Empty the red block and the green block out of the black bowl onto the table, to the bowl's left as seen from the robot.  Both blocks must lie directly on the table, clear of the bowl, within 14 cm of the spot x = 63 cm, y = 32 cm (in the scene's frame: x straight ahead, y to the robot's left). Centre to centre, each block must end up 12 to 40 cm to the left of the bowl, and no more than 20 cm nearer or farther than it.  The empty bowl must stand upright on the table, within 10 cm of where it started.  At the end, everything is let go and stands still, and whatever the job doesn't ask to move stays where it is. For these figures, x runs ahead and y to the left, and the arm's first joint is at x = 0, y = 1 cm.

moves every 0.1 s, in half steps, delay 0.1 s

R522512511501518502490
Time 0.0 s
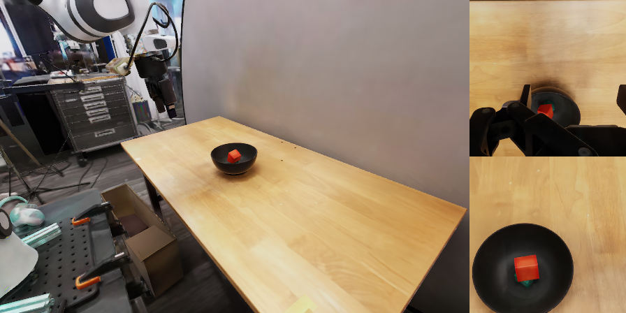C526 R450547416512599502443505582088e373431334

R542522521502534504490
R583544541503562505493
R619560558504584507500
R640578572503596510500
R650592583504602512500
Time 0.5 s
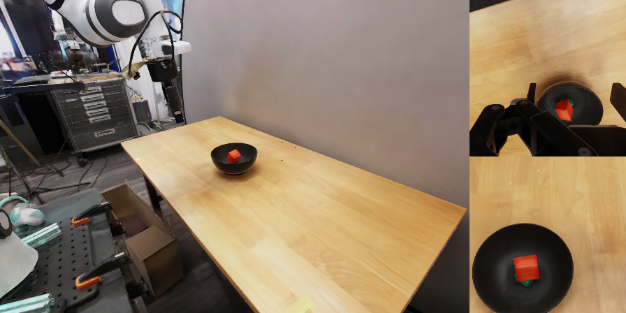C526 R461553420510600500477502597077e385434341

R652604587504604512500
R651610585504606512500
R643614578503608510500
R633618571501608511500
R604606559500592509500
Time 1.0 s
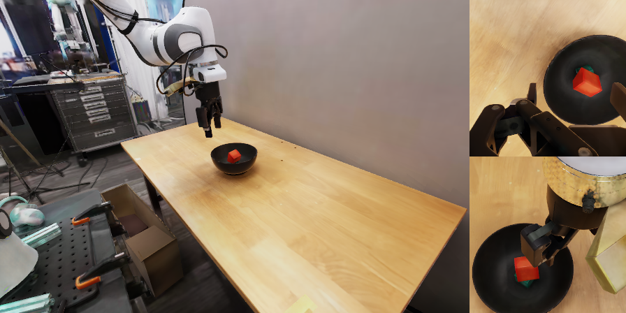C526 R483570431503600500537498593077e409444356

R579592550498578510500
R548558536499550507500
R527526527498530505500
R514502518497514504500
R505490511497508504500
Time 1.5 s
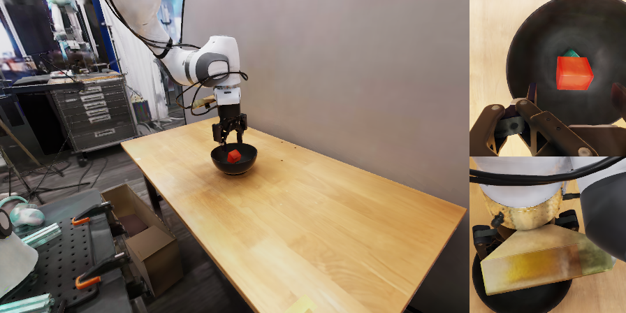C526 R495585438500600501569499572077e422457365

R501488506497506504500
R499492503497506504500
R500496500
hold
hold
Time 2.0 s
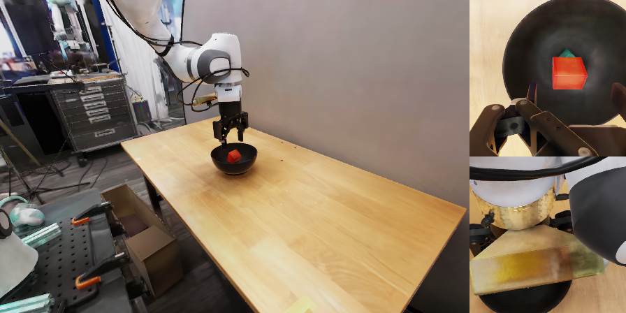C526 R495583439499600500571501570077e422458366

hold
hold
hold
hold
hold
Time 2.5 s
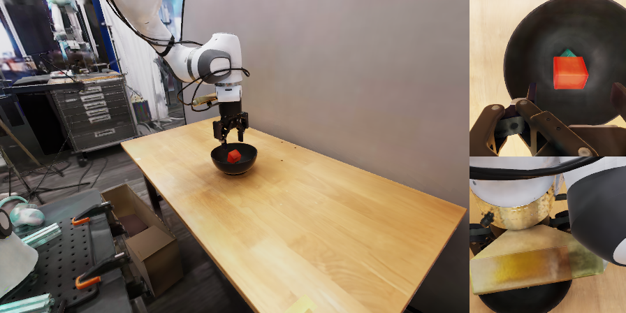C526 R495584438498600499571502570077e423458366

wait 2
R500524500500498500500
R500548500500496500500
R502568499
R505578502
R509558504503496496500
R510534506502496495500
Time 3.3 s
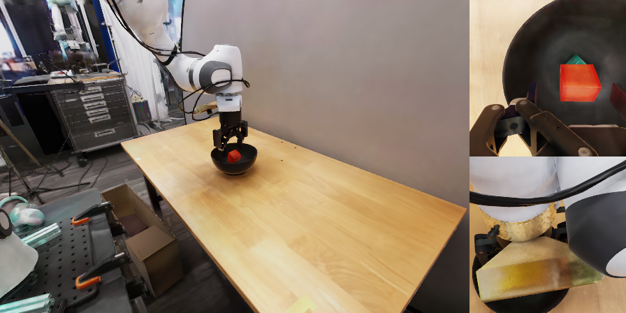C526 R494592438497600498571504570077e425461368

R512512505502496495500
R512498505504496494500
R509496504504496494460
R508496503502496495460
R504498500501496497460
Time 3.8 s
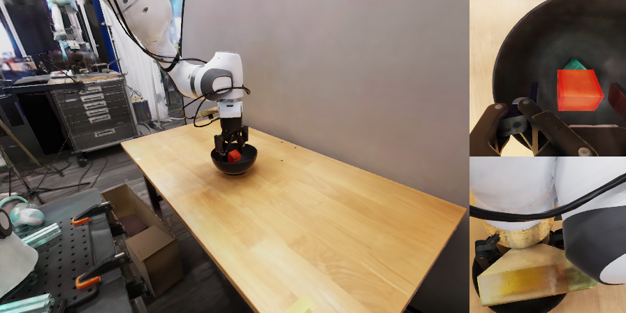C526 R495595439497600499571502570070e426464369

R503500496501496497460
R503500496499496498460
R500500496499498498460
R497500495500498500461
R497502495500500500461
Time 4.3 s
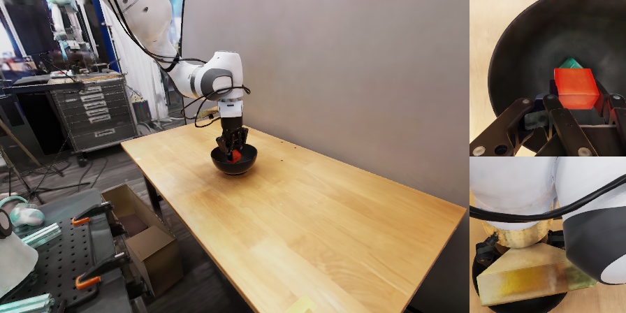C526 R495595439499600500570501571039e426464369

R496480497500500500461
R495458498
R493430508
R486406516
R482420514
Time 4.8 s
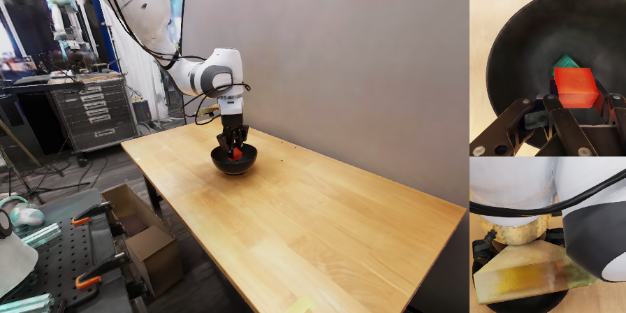C526 R497590440501600501570499572033e425462368

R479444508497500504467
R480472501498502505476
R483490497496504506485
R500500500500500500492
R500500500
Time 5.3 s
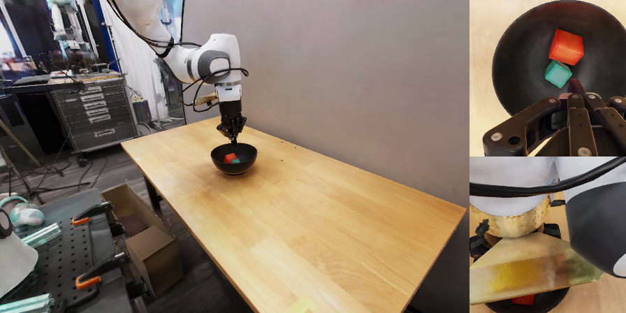C526 R496584442501600500569499573000e422459367

hold
hold
R493500508500506500540
R488502515500512500540
R479514524501522502540
R472524530499530503540
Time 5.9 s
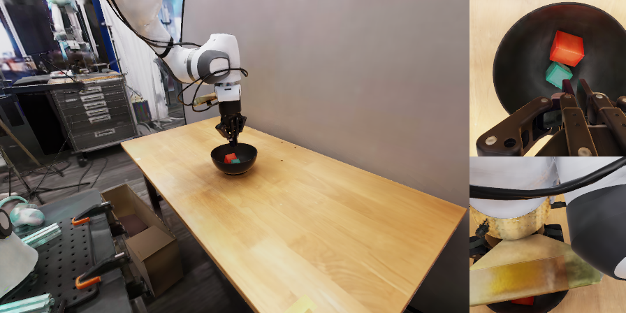C526 R495584442501600500571499571016e422459368

R477536525499536503540
R484544522500538504533
R495542516502536504524
R501538515502532504516
R508546516504522503508
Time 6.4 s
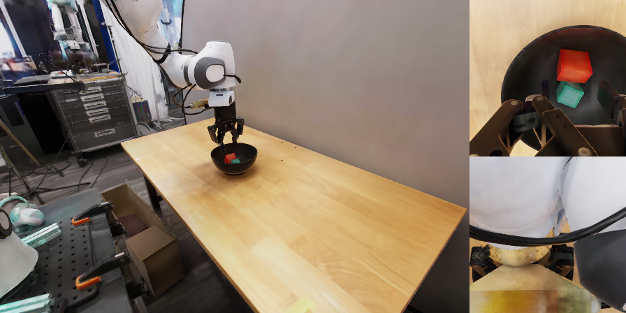C526 R490589444500600499582501557058e422461371

R509558518503514501500
R508568521504510500500
R508574521504508500500
R509556522503506501500
R511534521503506501500
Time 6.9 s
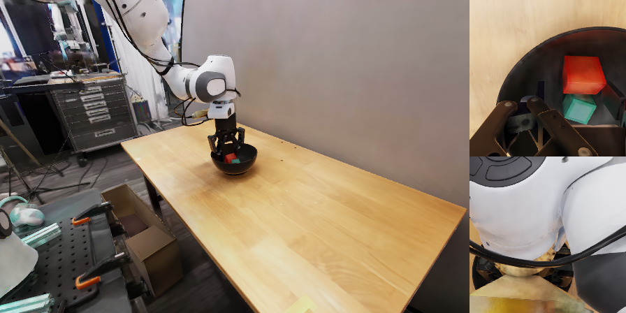C526 R490599444499600498585501552062e424465373

R512514523503506501500
R511502521504506500500
R510500520504506500460
R506502517503506501460
R505504515503504501460
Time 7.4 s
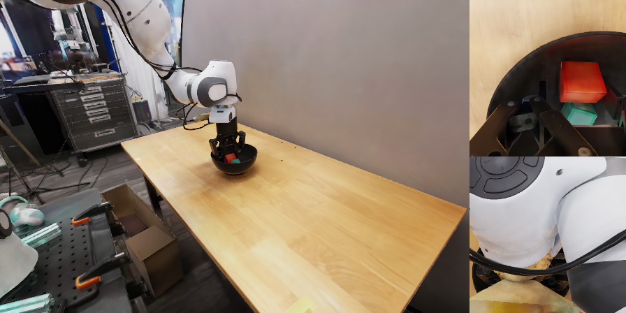C526 R491601445499600499586501551050e425468375

R503506510501504502460
R503506505501502502460
R500506500500500500461
R499506498498500501461
R496506497498500501461
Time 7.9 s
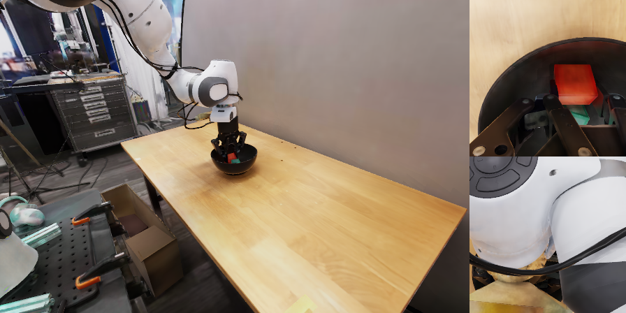C526 R492601447499600500587500550039e425468375

R496490497
R496472497
R496436500
R493400504
R490382507
R485374510
R483404502
R482438496
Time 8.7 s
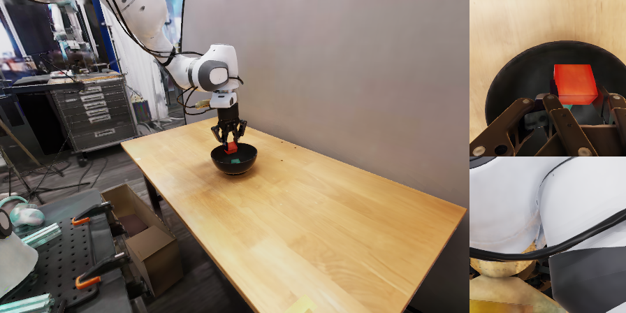C526 R493589450500600501587500550039e422465374

R485466488
R487482484
R489484483
R489484483
R490484485
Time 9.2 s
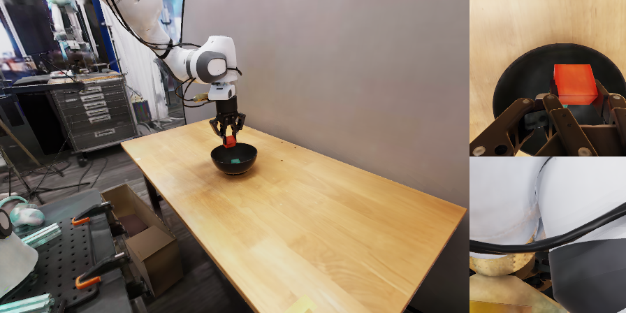C526 R492585451499600500587500550039e420462373

R491484487
R494486488
R495490491
R497496495
hold
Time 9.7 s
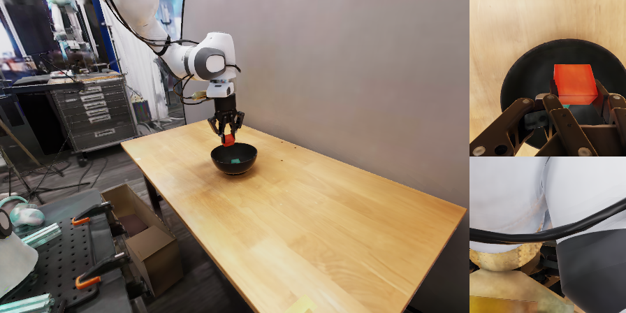C526 R491582449499600500587501550039e419460372

R500504500
R502504504
R503504505
R503502505
R503502505
R503502505
R503502505
R503502505
R503502505
R503502505
R503502505
R505502504
R505502504
R496498531
